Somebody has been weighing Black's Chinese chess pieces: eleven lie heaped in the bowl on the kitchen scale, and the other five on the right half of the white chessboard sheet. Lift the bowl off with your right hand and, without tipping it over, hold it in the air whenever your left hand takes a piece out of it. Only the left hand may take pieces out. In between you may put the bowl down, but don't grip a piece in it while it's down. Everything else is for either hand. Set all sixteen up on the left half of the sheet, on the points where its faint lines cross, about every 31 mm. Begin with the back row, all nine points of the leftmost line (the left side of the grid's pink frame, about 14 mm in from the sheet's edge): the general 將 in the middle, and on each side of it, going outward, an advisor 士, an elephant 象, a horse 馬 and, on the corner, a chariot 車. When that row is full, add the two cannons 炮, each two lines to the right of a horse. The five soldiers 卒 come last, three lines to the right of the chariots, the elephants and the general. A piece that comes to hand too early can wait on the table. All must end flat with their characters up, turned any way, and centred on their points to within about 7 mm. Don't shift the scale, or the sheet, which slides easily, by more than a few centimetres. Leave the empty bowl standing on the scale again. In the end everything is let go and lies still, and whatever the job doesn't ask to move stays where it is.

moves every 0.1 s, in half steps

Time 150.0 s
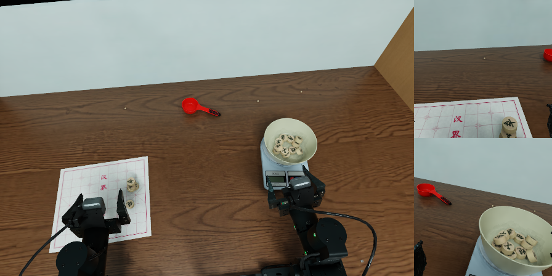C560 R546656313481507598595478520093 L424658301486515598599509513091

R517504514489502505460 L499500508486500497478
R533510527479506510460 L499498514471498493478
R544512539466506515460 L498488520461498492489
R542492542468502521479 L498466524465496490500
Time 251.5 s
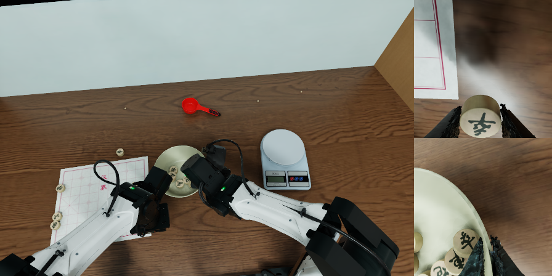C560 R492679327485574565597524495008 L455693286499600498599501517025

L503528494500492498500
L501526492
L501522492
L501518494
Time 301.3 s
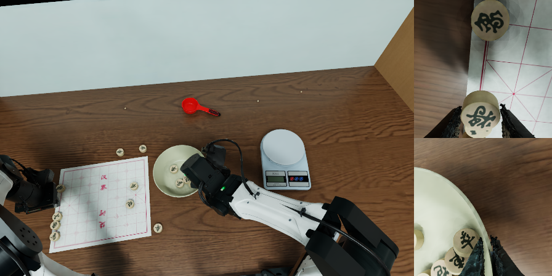C560 R492679327485574565597524495007 L372694304498600506597500525024

L503534494493500493500
L503538494491500493500
L503538494493500493500
L502532496493500493500
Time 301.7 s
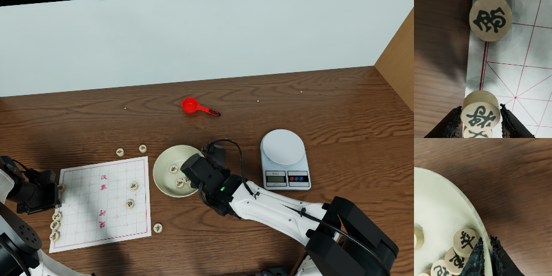C560 R492679327485574565597524495007 L372696303499600504597499525024

L502526496494500495500
L502524496494500495500
L502522496494500495500
L502522496494500495500
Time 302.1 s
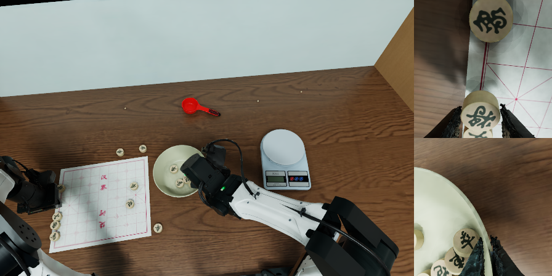C560 R492679327485574565597524495007 L372696303500600504597499525024

L502522496494500495500
L502518496
L500508500
hold
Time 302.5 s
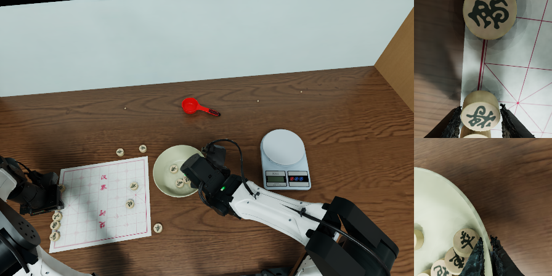C560 R492679327485574565597524495007 L373699303502600502597498525024

hold
hold
hold
L498498502
hold
L498498502
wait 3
L498498502500500500514
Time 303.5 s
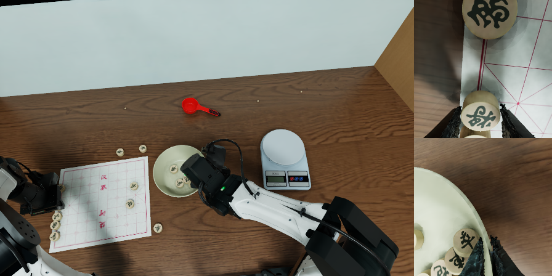C560 R492679327485574565597524495007 L373699303502600502597498525027

L498498502500500500513
L498498502500500500507
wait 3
L496482504504500504500
L491462507509500509500
L487444513515500514500
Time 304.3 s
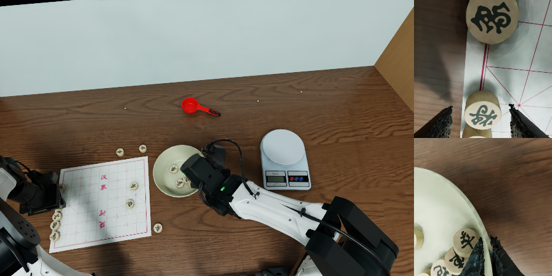C560 R492679327485574565597524495007 L372698303501600503597498525037

L484426515518500518500
L501412514517498516500
L519412512511496509500
L549428517507490507500
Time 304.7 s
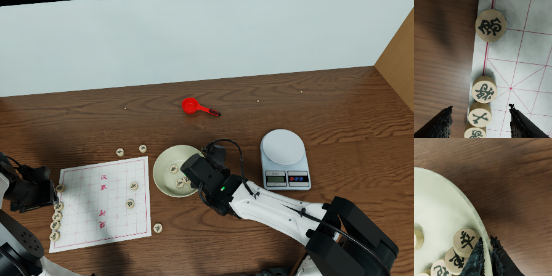C560 R492679327485574565597524495007 L372688305496600508597502526037

L566442527507484507500
L580454526506482505500
L587466515504476502500
L590474507502474500500
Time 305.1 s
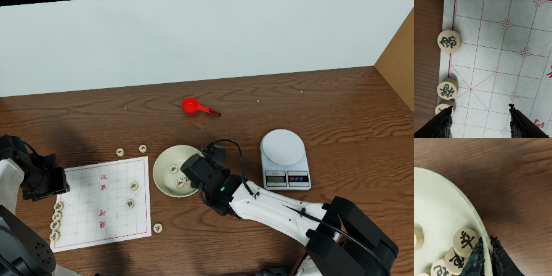C560 R492679327485574565597524495007 L384681311494599512595502530037

L592476503500472500500
L590476503500472500500
L588476501500470500500
L586478501500470500500
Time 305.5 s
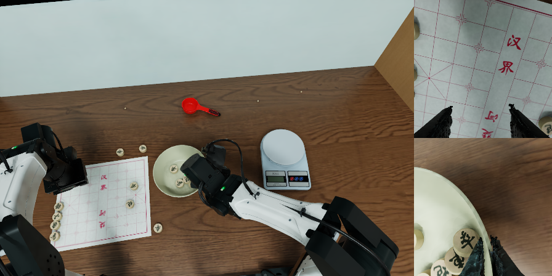C560 R492679327485574565597524495007 L399677315494599512592501538037

L584478500500470502500
L582476502502470502500
L580472506504470504500
L577468510506470505500
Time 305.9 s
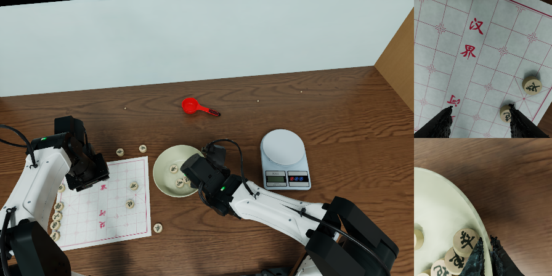C560 R492679327485574565597524495007 L412676316494599509589502545037

L577464516508470505500
L576460520510470505500
L576464522508470505500
L576472520508468505500
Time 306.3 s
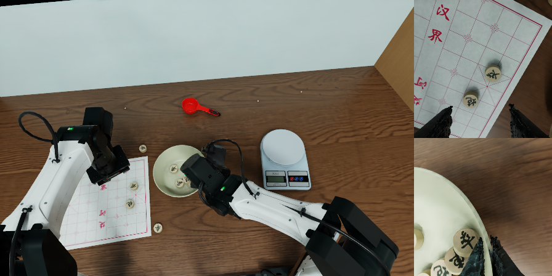C560 R492679327485574565597524495007 L428671320492599510584501554037

L576480520506468505500
L577490516502468504500
L576492520504470502500
L576494520504470504500
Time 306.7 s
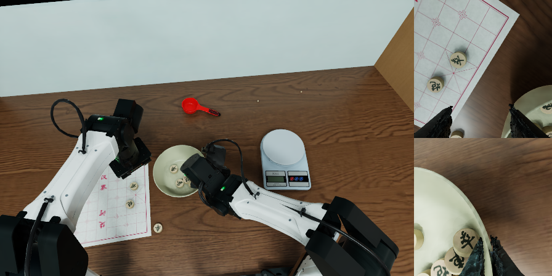C560 R492679327485574565597524495007 L442669324491599510578501563037

L579494518504470504500
L579496518504470504500
L577498518504470504500
L547498513504476504500
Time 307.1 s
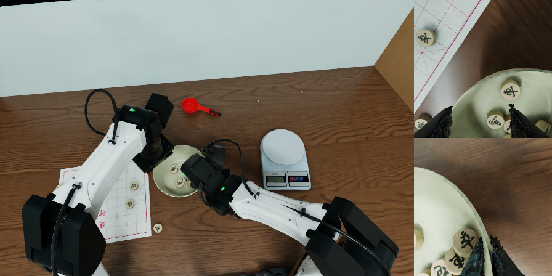C560 R492679327485574565597524495007 L455669327490599509572501569037

L541504510504478504500
L537508508504480504500
L541510508504482504500
L538510506504486504500
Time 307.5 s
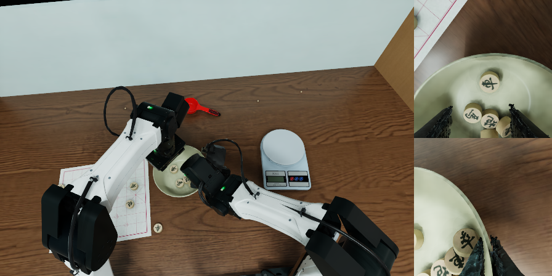C560 R492679327485574565597524495007 L464670329489599509566500575037

L520504502504488504500
L506510501501492506500
L500514500501494506500
L500520500501496506500
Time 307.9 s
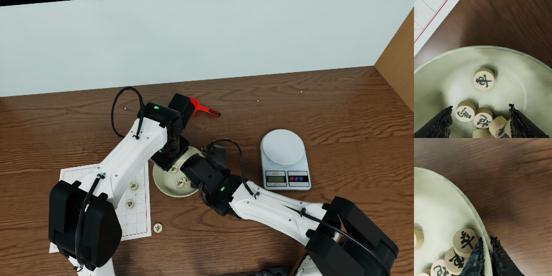C560 R492679327485574565597524495007 L465672330488599509563500578037

L500520498502496504500
L499524494
L497530488497498506500
L496534483495498508500
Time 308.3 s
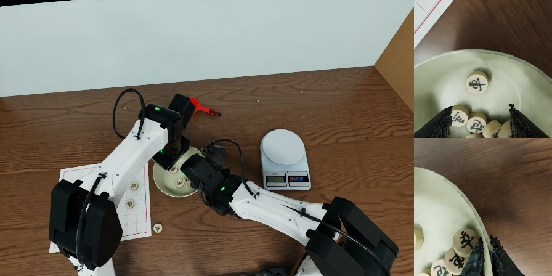C560 R492679327485574565597524495007 L466673331489599511563498578037

L495528485495500508500
L495524485495500508500
L495518485497500506500
L495518485497500506500
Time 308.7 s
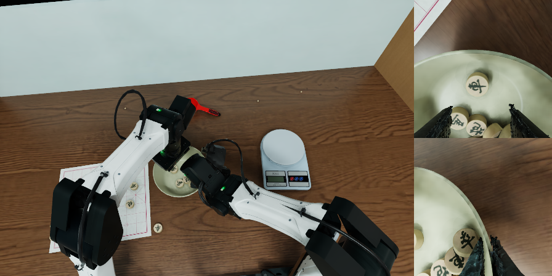C560 R492679327485574565597524495007 L466675331489599510563499578037

L495516485497500506500
L497508490
L498502496
hold
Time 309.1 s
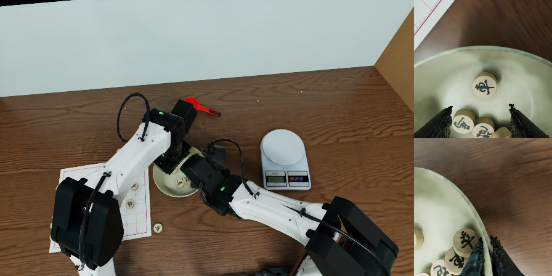C560 R492679327485574565597524495007 L465677329487599509563501578037

hold
hold
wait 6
L504518502500500500505
L506536505500500500505
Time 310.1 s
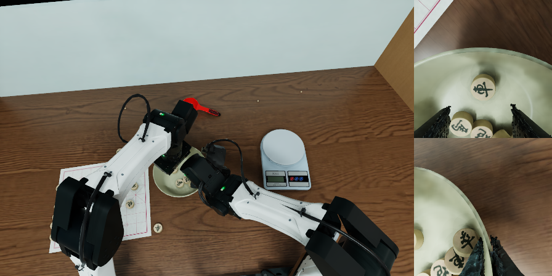C560 R492679327485574565597524495007 L466678330487599510563500578040

L504538500
L500542496
L498544496
L496544496494498503500
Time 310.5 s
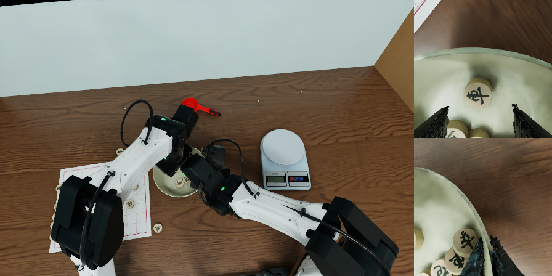C560 R492679327485574565597524495007 L466682330488598512562498578041

L496538496494500503500
L496536496494500503500
L496536496494500503500
L496536498494500503500
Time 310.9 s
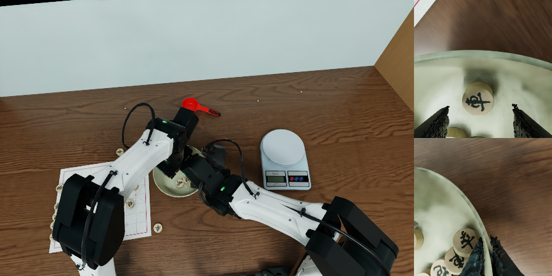C560 R492679327485574565597524495007 L466684330488598512562498578041

L496538498494500503500
L496538496494500503500
L496536496494500503500
L496532496494500503500
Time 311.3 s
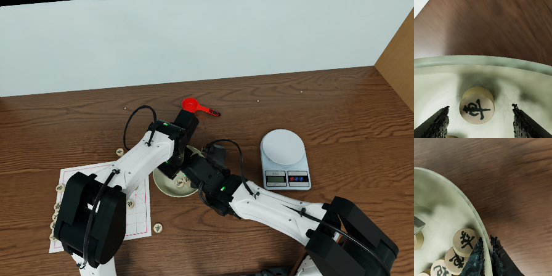C560 R492679327485574565597524495007 L467687330488598512562498578041

L496526496494500503500
L496524496494500503500
L496522496494500503500
L496522496494500503500
L496522496494500503500
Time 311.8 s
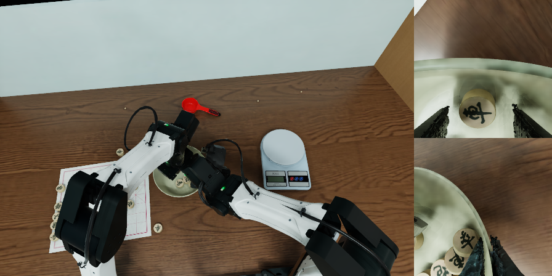C560 R492679327485574565597524495007 L466688330487599511562499578041

L496518498494500503500
L498510498
hold
hold
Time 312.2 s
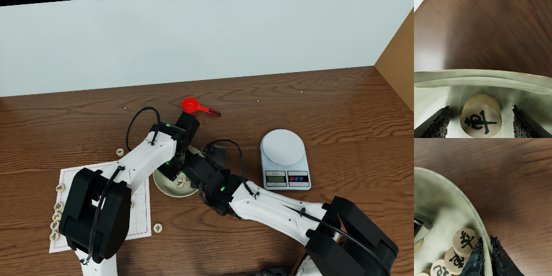C560 R492679327485574565597524495007 L466690330486599509562501578041

hold
L500498504
L500498504
L502498504
L502498504
L500498504
L500498502
L502496502
L500496502502500500495
L500498502502500500495
L502498502502500498495
L502498502500500498495
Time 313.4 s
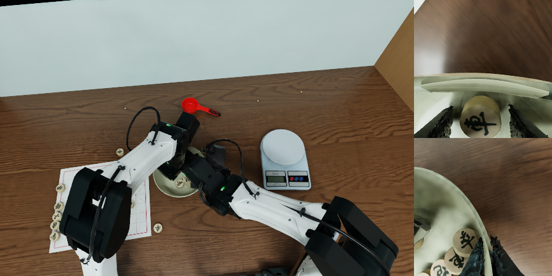C560 R492679327485574565597523495007 L466690330486599509562502578035

L502498500500500498495
L502498500500500498495
L502498500500500498495
L502498500500500498495
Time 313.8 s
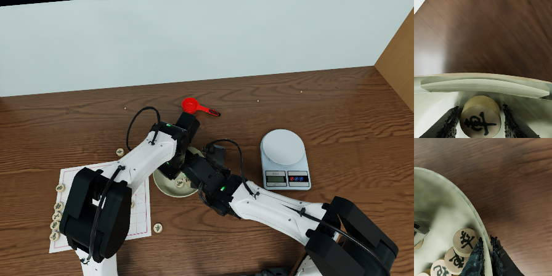C560 R492679327485574565597523495007 L466690330486599509562502578028

L502498500500500498495
L502498500500500498495
L502498500500500500495
L502498498500500500495
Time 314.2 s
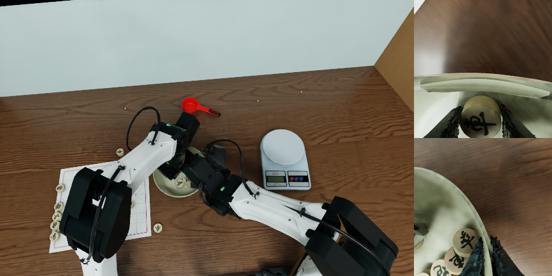C560 R492679327485574565597523495007 L466690330486599509562502578025

L502498500500500498495
L502490502502500498508
L502480502504500496500
L504472504508500497500
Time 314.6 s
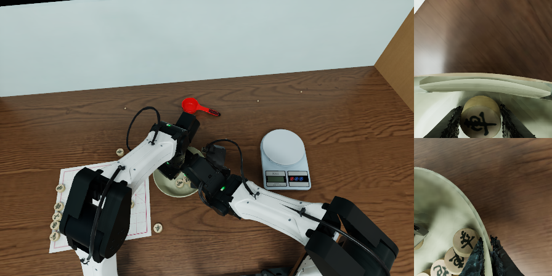C560 R492679327485574565597523495007 L466690330486599509562501578025

L504464504511500495500
L504444504511500495500
L502430502508500497500
L502402502506500497500
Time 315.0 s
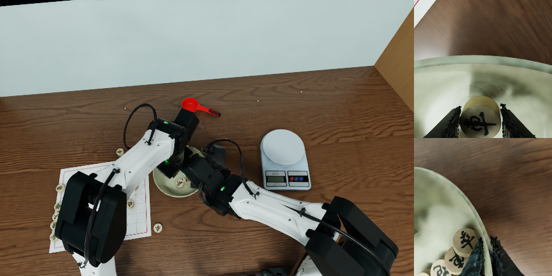C560 R492679327485574565597523495007 L466684330486599510562501578025

L502380504508500497500
L484368494511502495500
L464368482511506495500
L445408466508510497500
